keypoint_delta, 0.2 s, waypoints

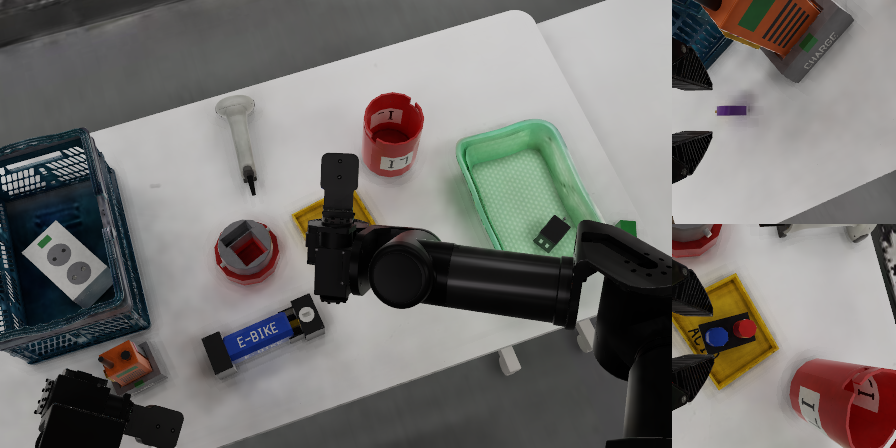R 4 1060 404, 2 86 50, 100 1 -4, 33. L -392 1078 138, -43 90 11, -24 1 -97, 35. Camera 1166, 0 93 36, 100 0 0

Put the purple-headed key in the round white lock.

R500500500495500500504500499 L499510501501500504499500495
